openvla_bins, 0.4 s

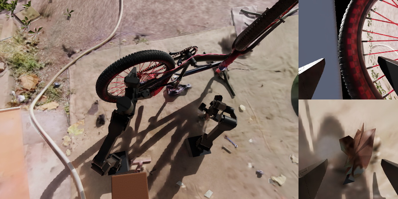R 491 129 1226, 1 35 94, 77 60 -23, 86. L -69 -120 674, 13 -95 29, -10 28 96, 86. Camera 1237, 0 -35 -94

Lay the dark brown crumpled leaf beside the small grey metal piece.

125 134 146 128 129 134 254 128 128 128 128 128 128 254
